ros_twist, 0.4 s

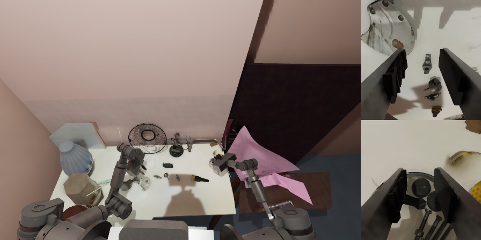R 601 -299 30, 54 46 -71, 64 -77 0, 28. L 463 218 88, -6 -30 -95, 98 -21 0, 32. Camera -86 -64 1299, 65 2 -76, 3 -100 -1

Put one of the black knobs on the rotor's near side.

right_twist: {linear: {x: 0.001, y: 0.000, z: -0.007}, angular: {x: 0.00, y: 0.00, z: 0.00}}
right_gripper: {position: 0.028}
left_twist: {linear: {x: 0.000, y: 0.000, z: 0.000}, angular: {x: 0.00, y: 0.00, z: 0.00}}
left_gripper: {position: 0.032}
